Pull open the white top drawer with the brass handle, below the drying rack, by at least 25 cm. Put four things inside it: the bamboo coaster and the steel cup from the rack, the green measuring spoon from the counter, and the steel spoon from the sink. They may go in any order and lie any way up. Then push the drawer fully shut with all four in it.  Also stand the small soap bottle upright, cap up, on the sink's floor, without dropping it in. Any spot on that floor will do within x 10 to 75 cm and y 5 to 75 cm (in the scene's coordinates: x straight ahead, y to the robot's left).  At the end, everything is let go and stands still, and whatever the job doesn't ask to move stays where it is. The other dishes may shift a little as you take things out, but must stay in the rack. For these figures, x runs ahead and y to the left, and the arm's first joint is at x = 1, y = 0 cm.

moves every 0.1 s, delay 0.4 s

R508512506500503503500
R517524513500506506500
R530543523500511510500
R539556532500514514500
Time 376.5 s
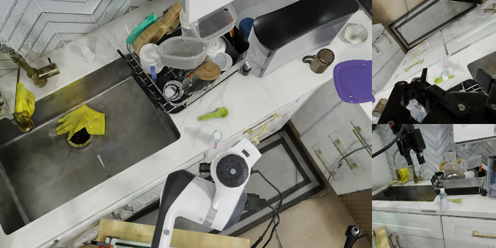C576 R529798294506598516400506506087e479746173

R544565537499516515500
R547568540498517516500
R548567542498517516500
R549564544499516515500
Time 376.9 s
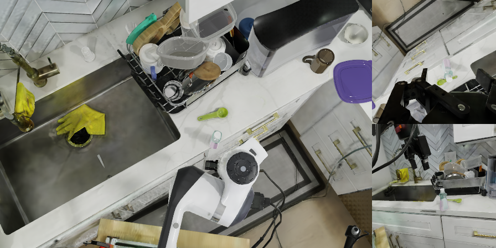C576 R533805296502599516401500511087e481744178

R552562545499516515500
R553561546499515514500
R555562546498515514500
R557564546498515513500
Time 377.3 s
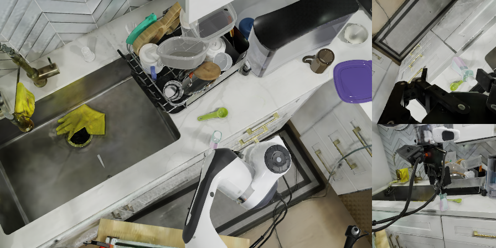C576 R545826305488598516406483529087e489737197

R558566547498514512500
R557567545497513513500
R556568544497513514500
R556567544498513515500
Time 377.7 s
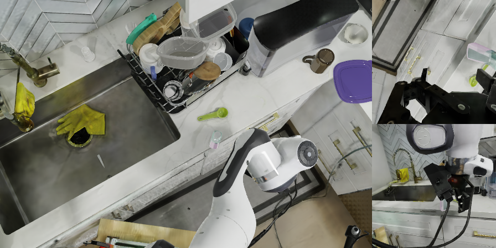C576 R557845315473594519417467545087e498737224

R555567544499513516500
R553567545499513516500
R549560542499512515500
R544553540499511514500
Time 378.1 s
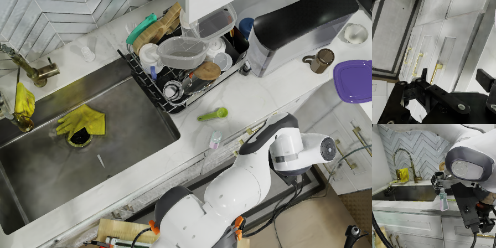C576 R572864326465591523432458560087e507748252

R534539534500509512500
R526527529500507509500
R517512522501504506500
R510501517501502504500
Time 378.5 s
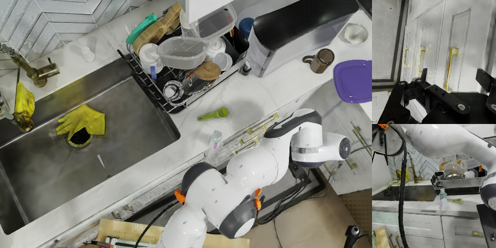C576 R585884336456585528447450569087e522768269

R505494513501501503500
R503492510501501503500
R502493508501501503500
R502494506501501503500
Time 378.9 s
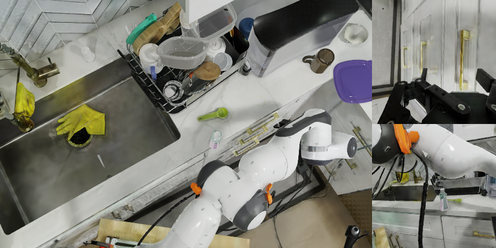C576 R592895341451582530456448573087e532782273

R502497504
R501499503
hold
hold
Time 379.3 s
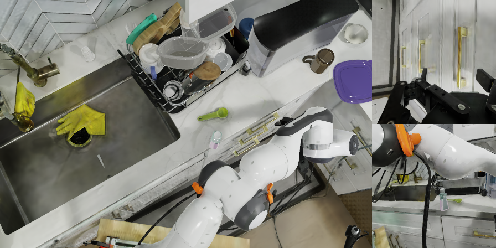C576 R593894343451582530456447573087e533784273

hold
hold
hold
hold
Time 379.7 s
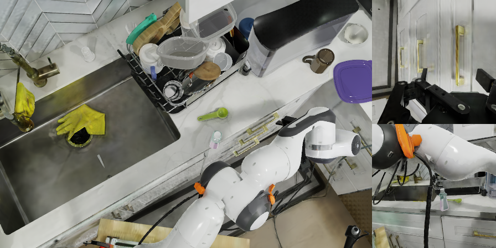C576 R594894344449580531458446573087e534785272

hold
R496510506
R492521512
R489531518
R489538522
R495537518500501497500
R499532513500501496500
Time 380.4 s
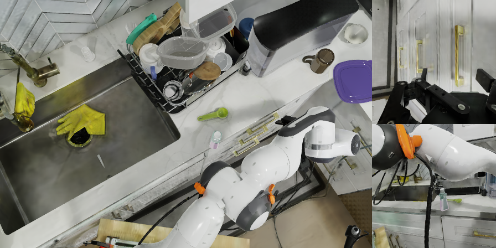C576 R593894345449580531458445572087e534786273

R503525508500501496500
R506519506500501496500
R507516504500501497500
R507515502500501497500
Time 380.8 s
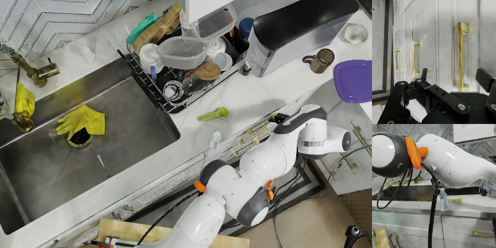C576 R588903350447579531459444572087e534791275

R511512495500501497500
R514509489501501497500
R521506478501500497500
R527505467501500497500
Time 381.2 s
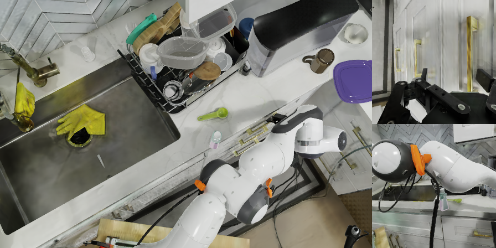C576 R588909351448580531459445573087e535795276

R533505455500500497500
R536505447500500497500
R537506442499499496500
R536506440498499496500
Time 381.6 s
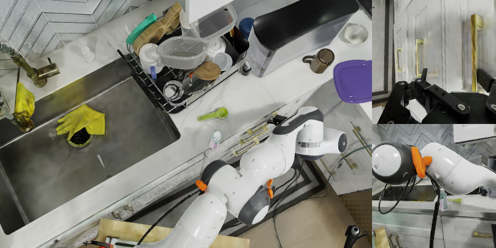C576 R589910349448579531460445573087e536796275

R534507439497498495500
R532507440497498495500
R531507441497498495500
R530506442496498495500
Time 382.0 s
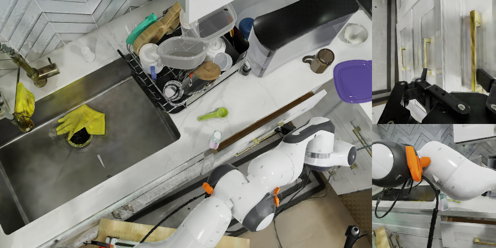C576 R596910339447578534461442572087e540796271

R530506441496498495500
R530507441496497496500
R530507441497497496500
R530507441497497496500
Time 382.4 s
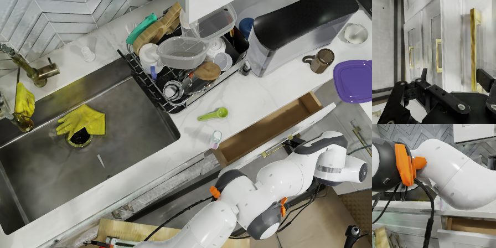C576 R605910326448578535462442572087e544795267

R529507442496496497500
R529507442496496497500
R526507448496495497500
R522507454496495497500
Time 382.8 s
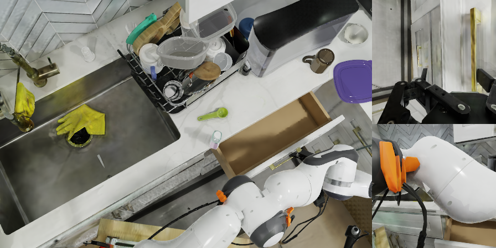C576 R612910314449578536462442572087e548795262

R515507466496495497500
R509507477496495497500
R505507484496495498500
R502507488496495498500
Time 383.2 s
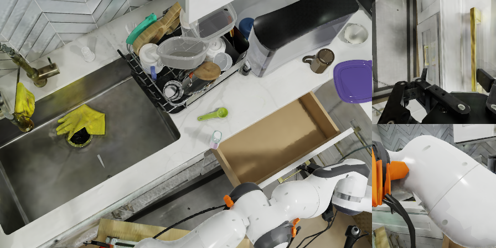C576 R619910301450578536462442572087e552797257

R502507488496495498500
R502506488496496498500
R502506488497496498500
R501507489497497498500
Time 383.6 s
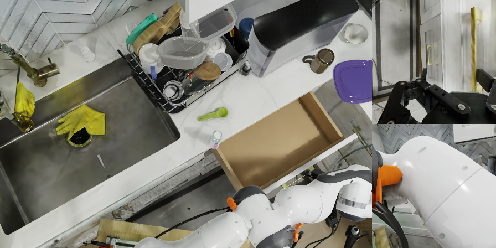C576 R622910297450579536462443572087e554798255

R501507490498498499500
R499507492
R498507494
R497506496
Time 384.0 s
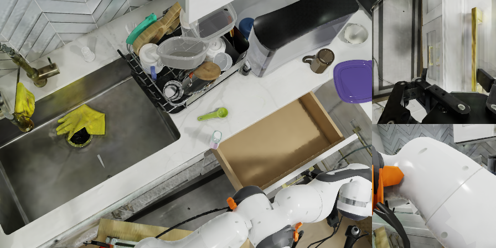C576 R623910296450580533459444572087e554798255

R497506497
R498505498
R498505498
R498505499
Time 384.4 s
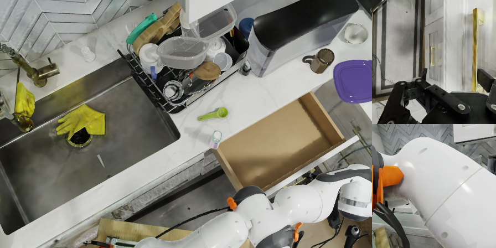C576 R623910295450580532458445572087e554798255

R498504499
R499504499
R499504500
R499503500
R499503500
R499503500
R499503500
R499503500
R499503500
R499503500
R499503501
R499503501
R500492501
R500482501
R503467494491500497500
R506452488482499495500
R509435484472499492500
R510423486468500490500
R505414495470501488500
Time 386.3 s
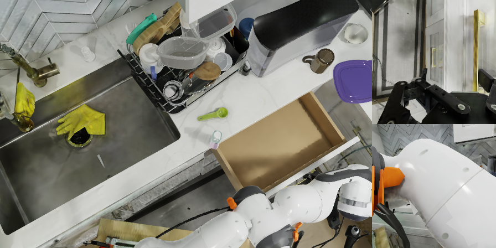C576 R623910293450581530457446573087e553798255

R498411505474503488500
R481416521484501488500
R467422533493499488500
R449432544503495489500
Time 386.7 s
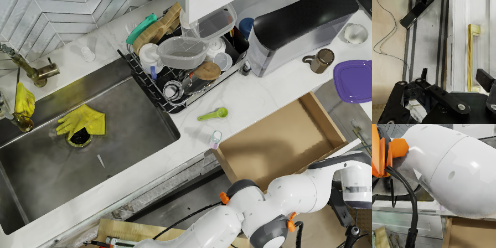C576 R627898285457590501449475582087e548792260

R437441551510492489500
R428447553514490490500
R422451553516490491500
R418452550517488492500
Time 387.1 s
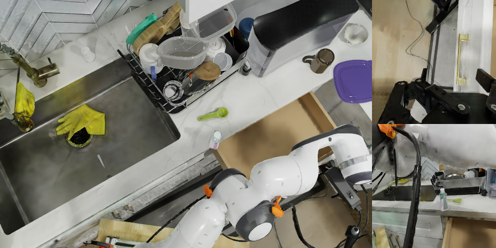C576 R627875289472594479442501582087e536780267

R416452547517486493500
R412451540516481495500
R410450534516477497500
R407449525514473500500
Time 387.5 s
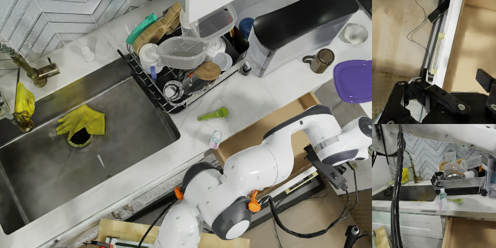C576 R612858307491598483430506571087e516761265

R405449518513469502500
R403449510511464503500
R403449504510460504500
R402451500509458505500
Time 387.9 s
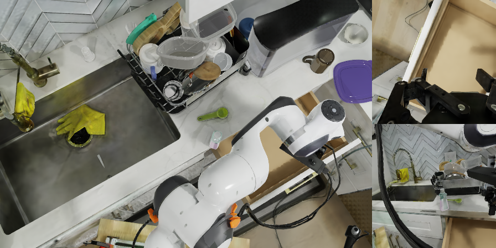C576 R592844319502599489415507553087e503746252

R401452496507457506500
R403459497505457506500
R405465500504457505500
R412476504503461505500
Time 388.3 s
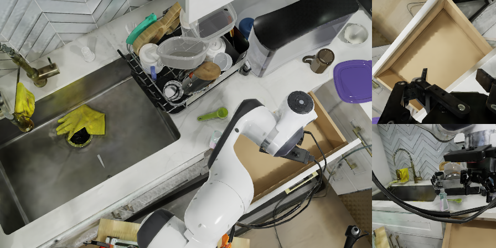C576 R573833322505600494403506522087e498738235

R419484507503465504500
R435490506502473504500
R449493503502479503500
R465494499502487503500
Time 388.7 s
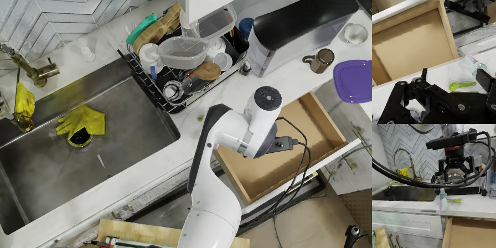C576 R546821325503600498403502474087e496736219

R476493495502493503500
R482492494502496503500
R484492493502498503500
R484492493502498503500
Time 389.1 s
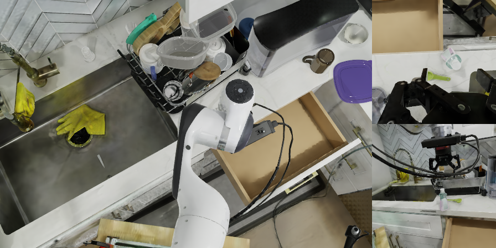C576 R533820328503600498412502453087e496735217

R484492493502499503500
R485492494502499503500
R488494496502500502500
R492496497
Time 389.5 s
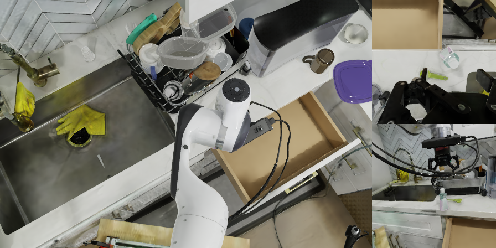C576 R532821328503600498413501450087e496735216

R496499499
R498501501
R500502502
R500502503
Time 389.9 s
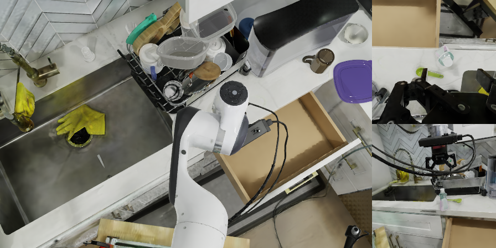C576 R529818327501600500414501448087e496735213

R500501503
R501501503
R501501503
R501501503
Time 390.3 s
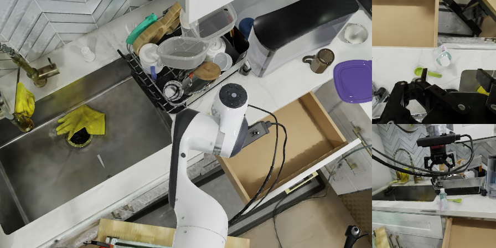C576 R528818326501600500414500449087e496736212

R501501503
R501500503
R502499503
R502498503
R502498503
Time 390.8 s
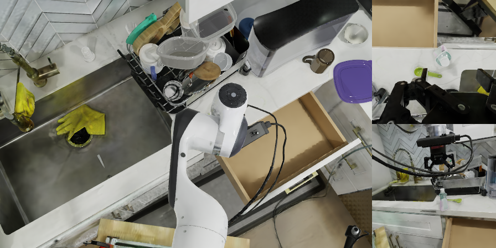C576 R527819326501600500414500449087e496735212

R502499503
R501499502
hold
hold
